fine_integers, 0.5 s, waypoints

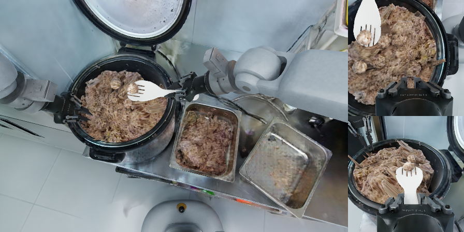R 507 61 333, 25 69 -68, 94 -34 0, 31. L 436 318 309, 13 -28 -95, -97 15 -17, 16. Camera 180 52 876, 40 -1 -91, -4 -100 0
50686,6064,33288,-20686,-14492,-9058,3066,43609,31848,30950,19434,-23184,4549,1599

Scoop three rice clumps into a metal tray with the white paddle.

50702,4697,33633,-20026,-15387,-8542,0,45380,29418,31031,20569,-22348,4121,1608
